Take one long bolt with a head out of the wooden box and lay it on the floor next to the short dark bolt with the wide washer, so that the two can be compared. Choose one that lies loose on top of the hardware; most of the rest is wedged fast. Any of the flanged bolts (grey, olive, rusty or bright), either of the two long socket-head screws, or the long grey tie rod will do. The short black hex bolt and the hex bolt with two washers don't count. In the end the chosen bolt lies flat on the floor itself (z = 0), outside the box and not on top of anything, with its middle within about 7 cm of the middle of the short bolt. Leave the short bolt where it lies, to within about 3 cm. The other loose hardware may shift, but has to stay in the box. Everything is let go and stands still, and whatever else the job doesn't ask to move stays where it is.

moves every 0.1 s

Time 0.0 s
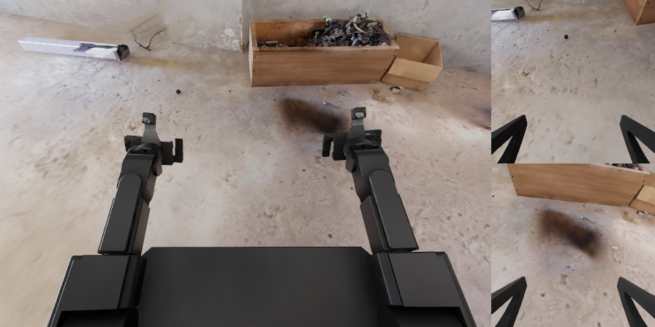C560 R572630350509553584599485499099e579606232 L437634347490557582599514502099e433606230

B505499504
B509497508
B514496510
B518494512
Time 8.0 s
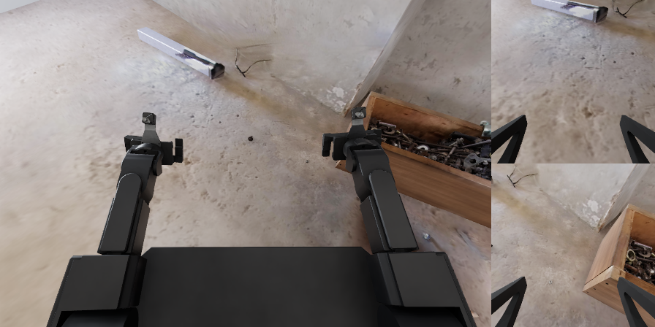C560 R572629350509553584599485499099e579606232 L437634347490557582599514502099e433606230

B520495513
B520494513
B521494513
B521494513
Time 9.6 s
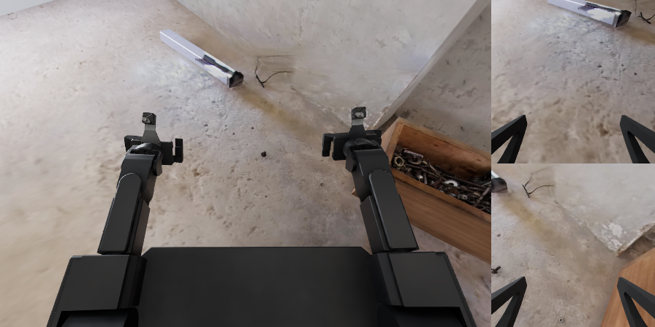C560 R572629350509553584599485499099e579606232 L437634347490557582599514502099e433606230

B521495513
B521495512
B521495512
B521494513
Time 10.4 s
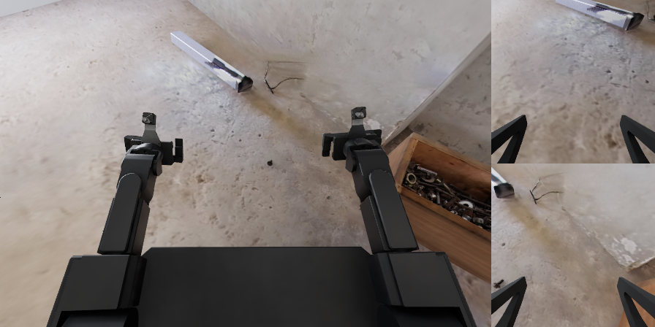C560 R572629350509553584599485499099e579606232 L437634347490557582599514502099e433606230

B520494513
B521494513
B521494513
B521494513
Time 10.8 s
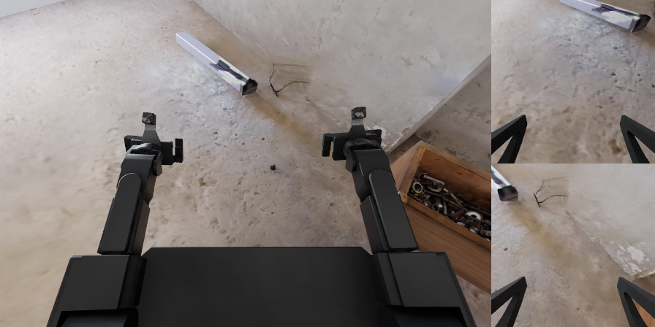C560 R572629350509553584599485499099e579606232 L437634347490557582599514502099e433606230

B521494513
B521494513
B521494513
B521494513
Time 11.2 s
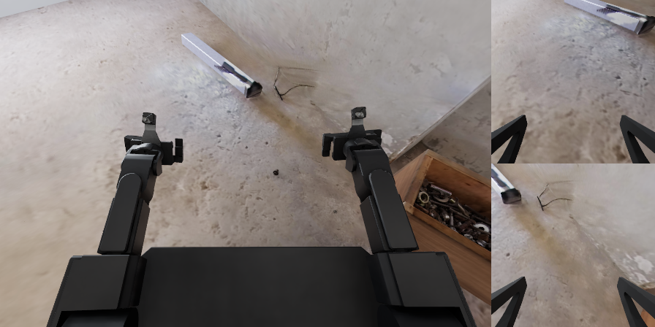C560 R572629350509553584599485499099e579606232 L437634347490557582599514502099e433606230

B520494513
B516496509
B511497505
B506498502
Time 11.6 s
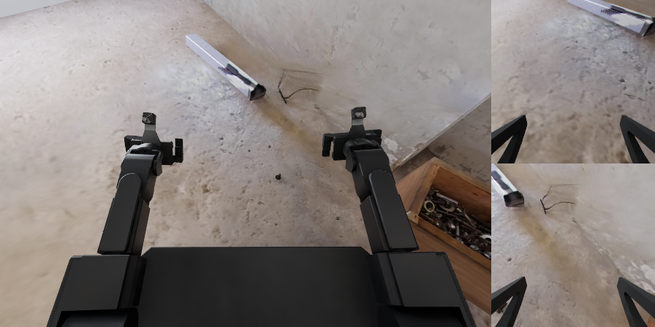C560 R572629350509553584599485499099e579606232 L437634347490557582599514502099e433606230

hold
hold
hold
R513501491498504502500
R527501481495507504500
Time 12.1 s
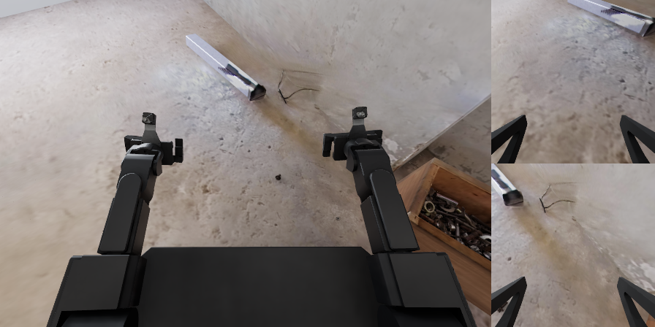C560 R574629348509555583599487497099e580606231 L437634347490557582599514502099e433606230

R545502468493512506488
R559502460491515506488
R563500458491516506484
R561498460492515506492
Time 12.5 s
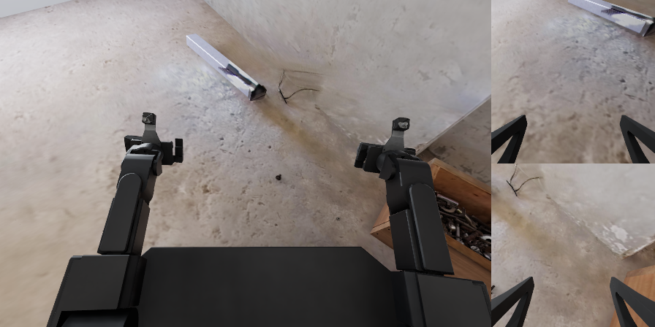C560 R594631334518567572598496479080e584605222 L437634347490557582599514502099e433606230

R560498460492515506487
R561499458491516506492
R561499458491516506487
R561499459491515506492
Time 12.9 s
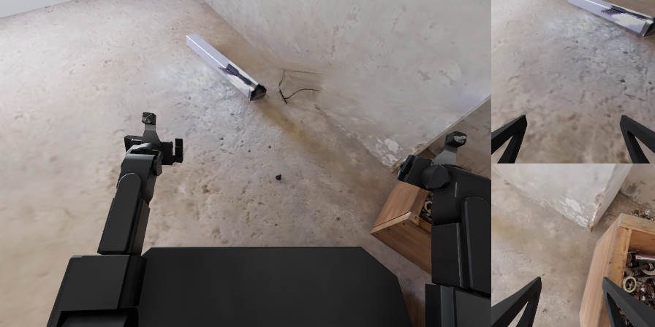C560 R617630318524578557591502459063e590603215 L437634347490557582599514502099e433606230

R561500458490515507487
R562501457490516506491
R562503457490516506487
R560506456489516507492
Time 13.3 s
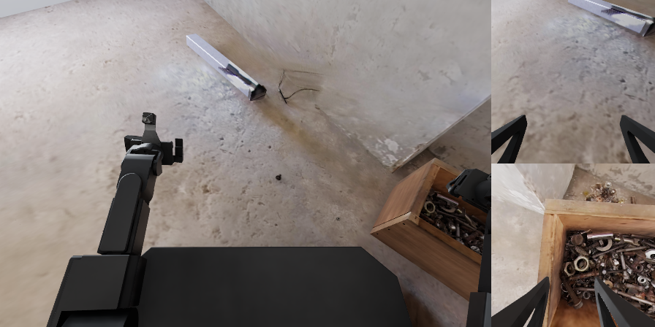C560 R639629303526587541580505440046e598599211 L437634347490557582599514502099e433606230

R561505455489516507487
R561504455489516508492
R562505454489516508487
R561505455489517507492e538472494
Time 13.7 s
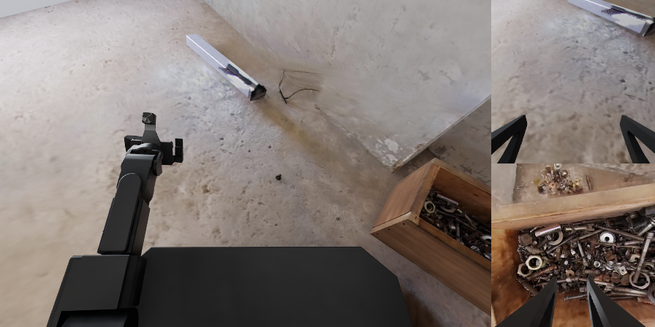C560 R662629288522594524565504424029e609592210 L437634347490557582599514502099e433606230

R560508454489515507489e538469494
R560511452489511505494
R551525457494509505500
R542538462496505503500
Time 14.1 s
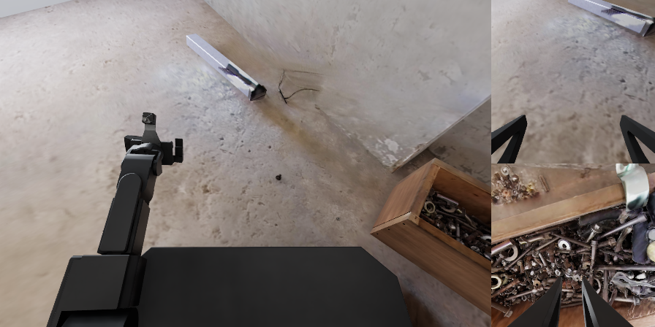C560 R683633274521597514556500417021e620582209 L437634347490557582599514502099e433606230

R524544471496504503500
R511542480497504503500e507494507
R502524493499502503500e505497505
R501508498
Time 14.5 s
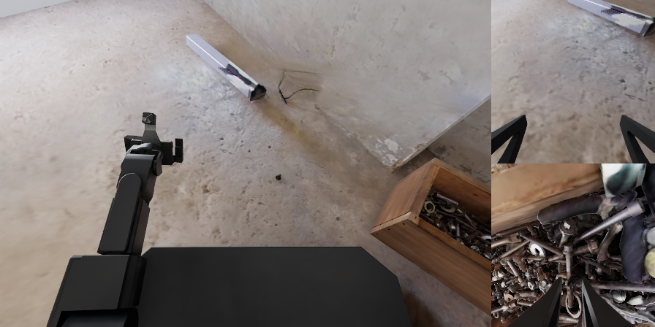C560 R688646266518598510553499415021e623580210 L437634347490557582599514502099e433606230

R503498503
R503497504
R501499503
R501500503
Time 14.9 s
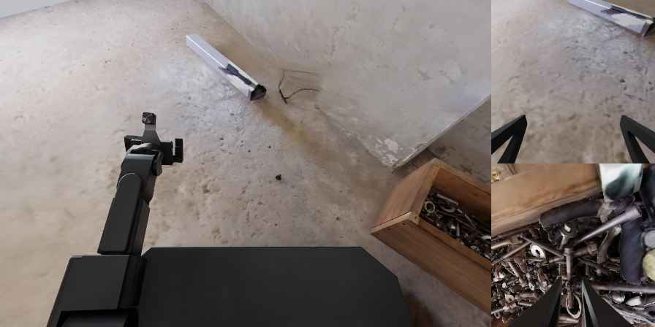C560 R688646267518598510553499415021e623580210 L437634347490557582599514502099e433606230

R501500502
hold
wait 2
R500502500
R500503500
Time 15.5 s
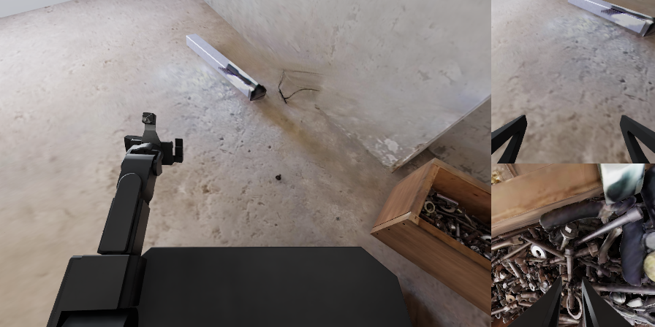C560 R688646267518598510553499415021e623580211 L437634347490557582599514502099e433606230

R498507500500499500500
R497510500
R495513499500499500500
R494515499500498500500
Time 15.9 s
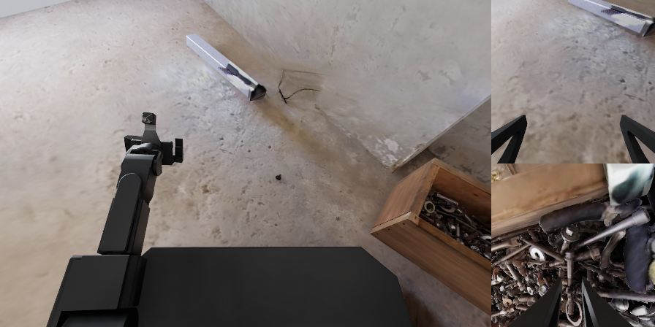C560 R689648268519597511555499416021e623580211 L437634347490557582599514502099e433606230

R494515498
R493515497
R493514498
R492514499
